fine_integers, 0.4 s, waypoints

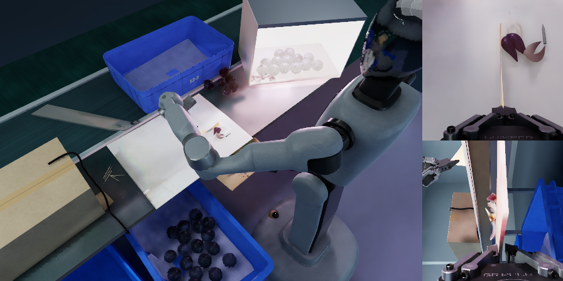R 278 74 -46, 64 77 0, 0 0 -100, 8. L 571 187 63, -3 -40 -92, -100 6 0, 1. Camera -121 785 1198, 43 -43 -80, -71 -71 0
27799,7381,-4561,-15059,5357,-5423,836,57131,18742,6299,19279,-20447,4037,108

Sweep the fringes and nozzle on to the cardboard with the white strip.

27786,7393,-4569,-15051,5358,-5434,16,51736,18297,6274,19235,-20605,4022,0
